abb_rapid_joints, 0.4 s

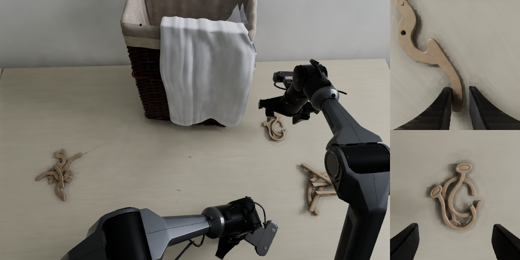R joints 5 126 -101 0 65 9, 458 -263 86, 7 1 -100, -10 -100 -1, 70. L joints -73 129 -89 3 53 48, 146 -105 14, 3 -2 -100, -86 51 -3, 17. Camera -2 3 855, 48 -1 -88, 0 -100 1
T_ROB_R: MoveAbsJ [4.5,126.2,-101.4,-0.3,64.8,9.2], vmax, fine, tool0;
T_ROB_R: g_MoveTo 70.2;
T_ROB_L: MoveAbsJ [-72.5,129.1,-89.2,2.6,53.4,48.4], vmax, fine, tool0;
T_ROB_L: g_MoveTo 17.1;

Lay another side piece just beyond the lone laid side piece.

T_ROB_R: g_MoveTo 70.0;
T_ROB_L: MoveAbsJ [-70.6,117.8,-82.1,2.9,56.0,40.3], vmax, fine, tool0;
T_ROB_L: g_MoveTo 34.2;
